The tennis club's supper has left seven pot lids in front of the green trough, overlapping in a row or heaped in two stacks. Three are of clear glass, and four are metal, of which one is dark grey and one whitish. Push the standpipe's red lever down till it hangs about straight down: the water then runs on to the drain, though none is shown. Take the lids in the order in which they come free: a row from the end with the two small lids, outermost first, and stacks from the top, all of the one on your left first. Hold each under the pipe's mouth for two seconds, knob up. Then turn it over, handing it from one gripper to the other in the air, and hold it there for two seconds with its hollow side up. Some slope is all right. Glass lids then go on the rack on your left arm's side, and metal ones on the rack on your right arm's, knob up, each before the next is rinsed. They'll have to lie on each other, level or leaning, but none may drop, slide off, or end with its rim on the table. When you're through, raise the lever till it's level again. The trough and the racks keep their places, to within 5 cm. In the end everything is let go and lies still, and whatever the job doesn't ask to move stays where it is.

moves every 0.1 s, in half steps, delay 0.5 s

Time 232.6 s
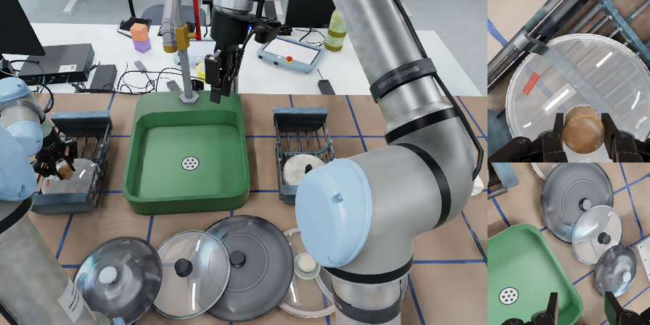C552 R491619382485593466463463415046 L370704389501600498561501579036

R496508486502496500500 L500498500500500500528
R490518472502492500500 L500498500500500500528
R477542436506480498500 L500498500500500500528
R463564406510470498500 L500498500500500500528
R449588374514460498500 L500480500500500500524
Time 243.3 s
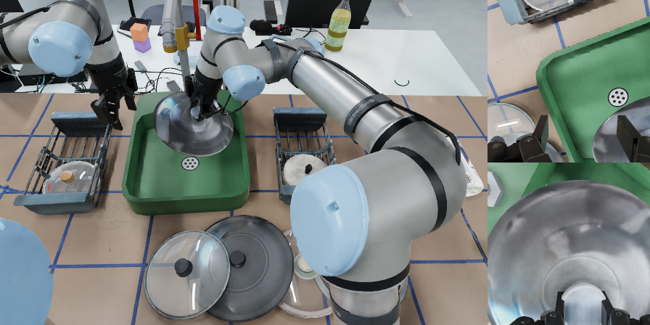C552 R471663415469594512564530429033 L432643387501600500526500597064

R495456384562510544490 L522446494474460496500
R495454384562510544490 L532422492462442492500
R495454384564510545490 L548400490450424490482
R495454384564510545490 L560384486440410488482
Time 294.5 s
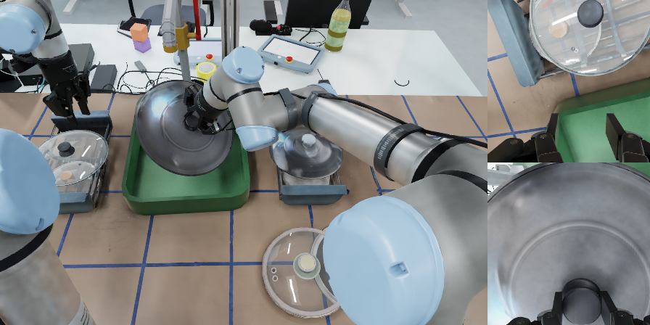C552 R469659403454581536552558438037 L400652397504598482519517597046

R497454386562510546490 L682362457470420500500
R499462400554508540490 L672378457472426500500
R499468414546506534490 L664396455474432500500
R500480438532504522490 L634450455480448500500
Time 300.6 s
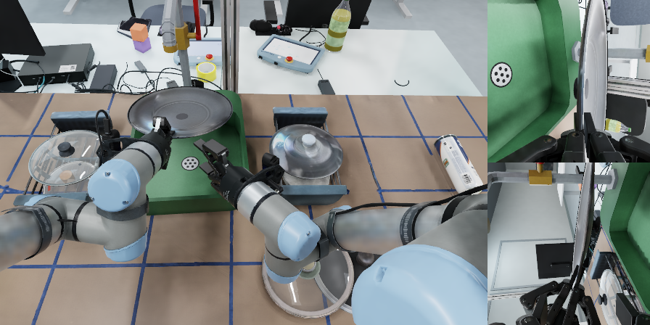C552 R479644365436517575510599486065 L458652386509550586505413550003

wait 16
L500496500492496500497
L500490498484492502497
L500480496470484502497
L500470492458478502497
L500462490448472502497
L500456488440470500497
L500452486436466497497
L500448484432464495497
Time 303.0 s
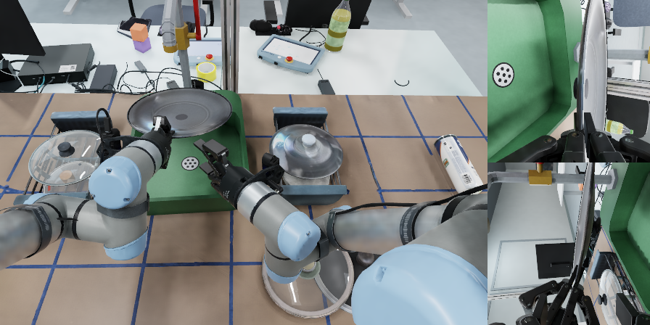C552 R479644365436517575510599486065 L458652386507553585505415553003

L500446482430462493497
L500444480428462489497
L500442478424460485497
L502440478422458481497
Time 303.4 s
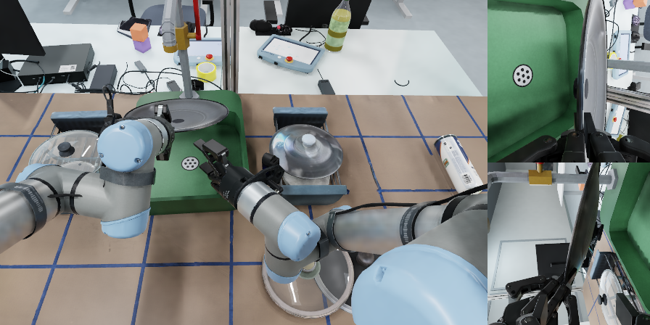C552 R479644365436517575510599486065 L458648386499569573498427569003

L502436478418456475497
L504432478414454471497
L504428476410450465497
L506422476408448459497
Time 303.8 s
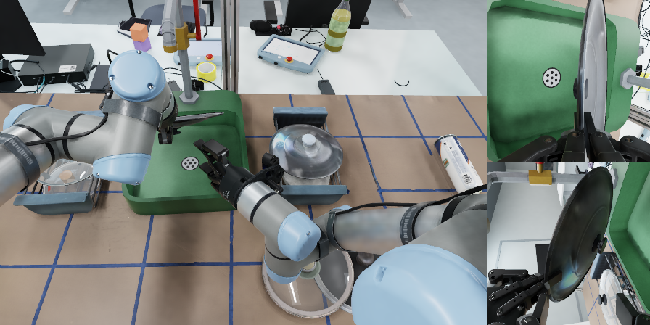C552 R479644365436517575510599486065 L458642385492587549485450585003

R492500492 L506422476412448453497
R486498484 L508422478416448451497
R478498478 L508434482432456457497
R474498472 L506446488446464464497
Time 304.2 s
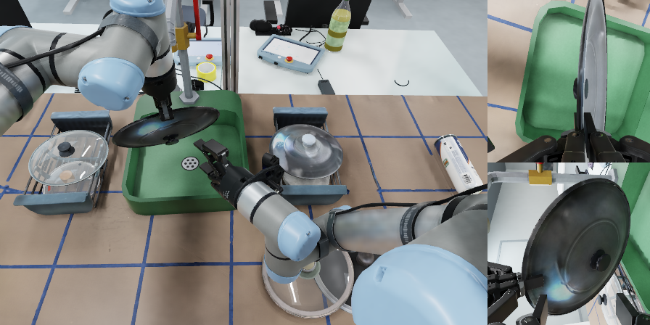C552 R479644365436517575510599486065 L459635383495599517466483592003

R478498478 L504464492464476476497
R484498484 L502478496478486484497
R490498492 L502488498488492492497
R494500496 L502496498494496496497
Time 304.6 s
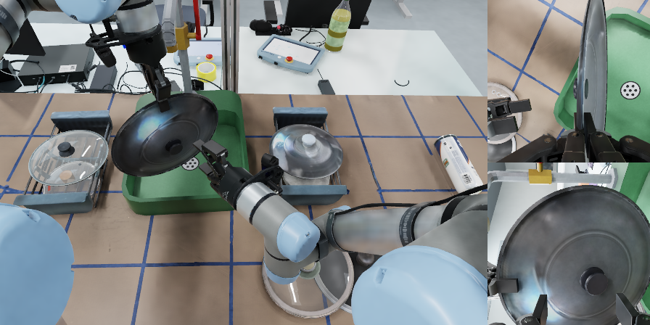C552 R478644364436517575510599486065 L460626380514597481447523582003

hold
hold
hold
hold
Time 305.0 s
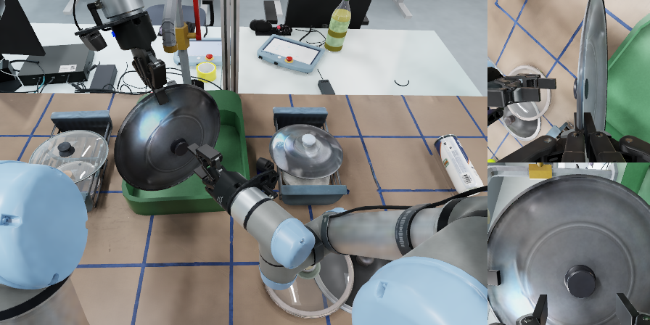C552 R476644361436517575510599486065 L460621379528590467442543569003

hold
hold
hold
R494502512
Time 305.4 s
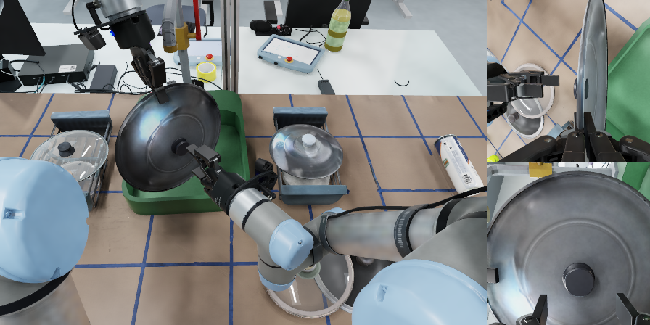C552 R475644361436517575510599486065 L460620379530589466442545568003

R486504522500496500500
R470508540
R458512556500494500500
R454514560
R452514558
R466510542500498500460
R480506526500498500460
R488504512500498500460
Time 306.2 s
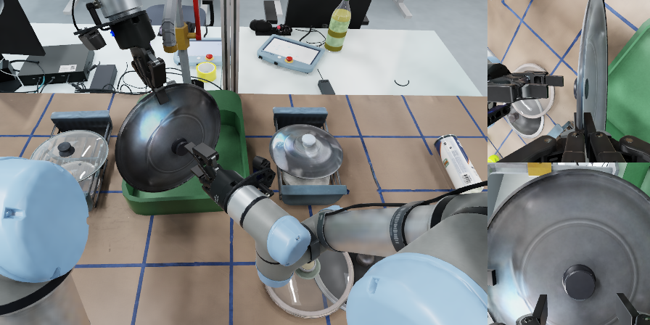C552 R473645363435517574511599486065 L460620379530589466442545568003

R494502504
R498500502500500500460
R500498500502500500462
R500498500502500500463
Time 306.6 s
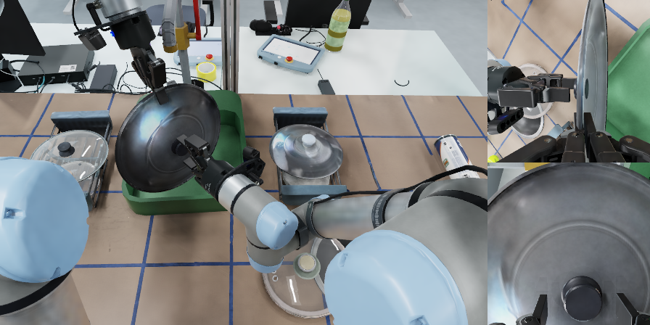C552 R468646370434517573511599487065 L460620379529589466442545568003

R500498500502500500463
L500498500500500500540
L500498500500500500540
L500498500500500500540
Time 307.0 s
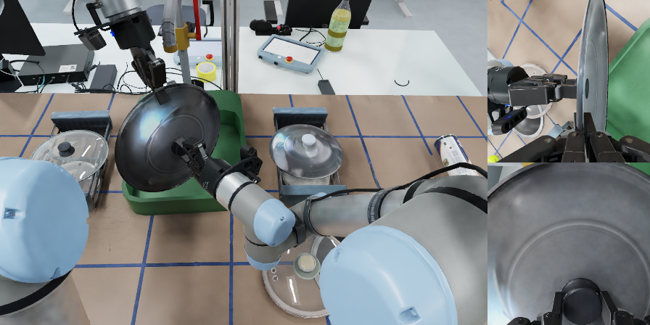C552 R467647371434518573511598486038 L460620379529589466442545568003

L500498500500500500540
L490486502500500500531
L480472504500500500517
R514504508494500496490 L460436504500502500500
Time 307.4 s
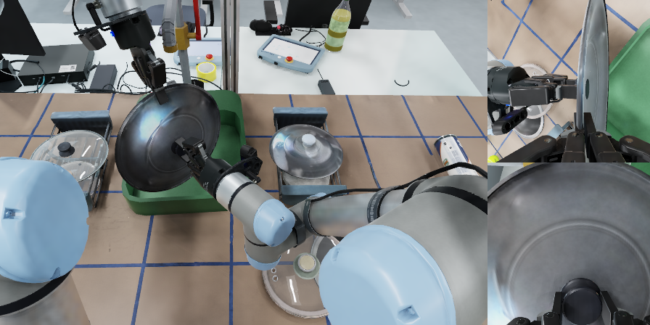C552 R467647371434517573511599487037 L460620379529589466442545568003

R528508514490500492490 L442406506502504500500
R564518533476500480490 L490438476508520498500
R598524549466500472490 L546478448516534498500
R626532563456500462490 L599528423522546496500
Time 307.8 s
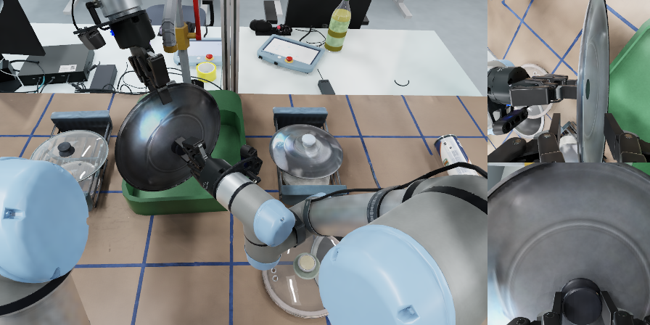C552 R467646371434517573511599487037 L460619379529589466442545568043

R645538569450500458490 L635564405526554496500
R655540573448500454490 L651592399528558496529
R661542573446500454490 L655610397528560496529
R665540575444500452490 L655624397528560496529
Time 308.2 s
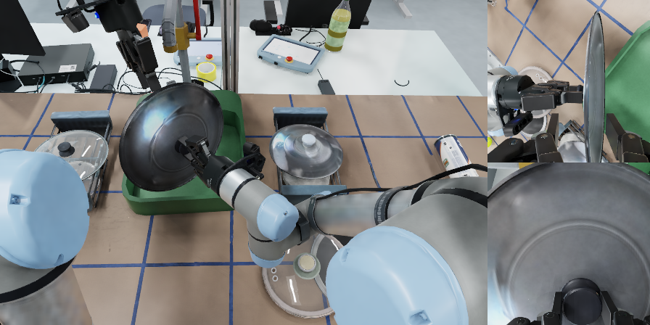C552 R470648373434522572515597483037 L456611378529590466444545570046

R667540575444500452490 L653632399528560496529
R675540577442498450490 L651638401530560496517
R681542581440498448490 L647644403530560496500
R689542584436498445490 L645648405530560494500
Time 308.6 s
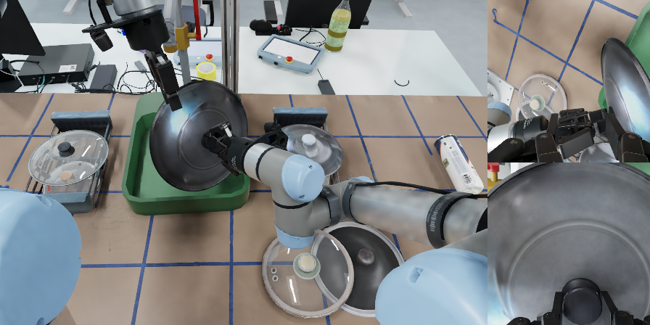C552 R486652382441547566531588465037 L470617369523592470461538584046

R693542586434500443490 L643650407530562494500
R697546588432500441490 L643652407528562496500
R699546588432500441490 L641652407528560496500
R693548584434500443490 L641654407528560496500
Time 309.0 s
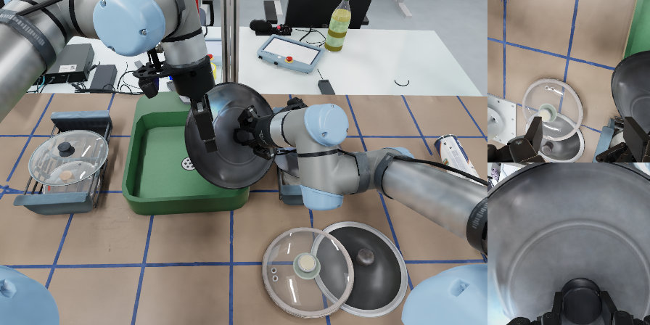C552 R506658392453572552548570447037 L489632357518595476484527595075

R685550579438500446490 L641656407528560496500
R648566563450498458490 L641656407528560496500
R612582547462498468490 L641656407530560496500
R570584529476500480490 L635650411528558496500
